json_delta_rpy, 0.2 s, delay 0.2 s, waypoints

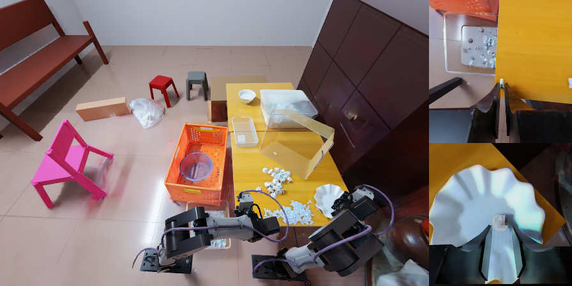R 249 -558 552, 62 -55 -57, -65 -76 3, 29. L 175 -80 528, 64 13 -76, 14 -99 -5, 6. Camera -54 16 1371, 62 4 -78, 5 -100 -1

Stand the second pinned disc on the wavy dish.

{"right": {"position": {"x": -1.6, "y": 47.0, "z": 49.7}, "rotation": {"roll": 0.9, "pitch": 0.1, "yaw": 0.0}}, "left": {"position": {"x": 111.8, "y": -0.9, "z": 56.8}, "rotation": {"roll": -14.4, "pitch": 16.8, "yaw": 11.4}, "grip": 0.00}}
